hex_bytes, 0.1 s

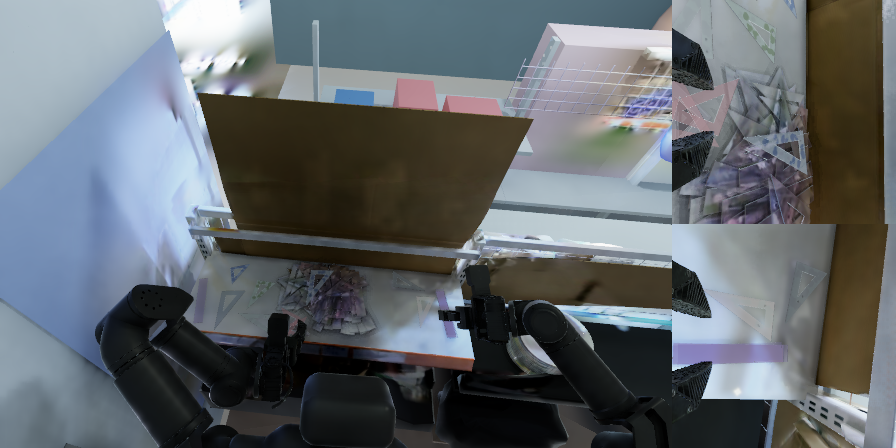R 365 925 466, -4 86 50, 100 0 8, 42. L -105 975 456, 6 56 82, 100 1 -8, 41. Camera 1029, 2 76 65, 100 -3 0

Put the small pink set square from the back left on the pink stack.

8008008008008008008CD7D77F182E8058087F9A9C
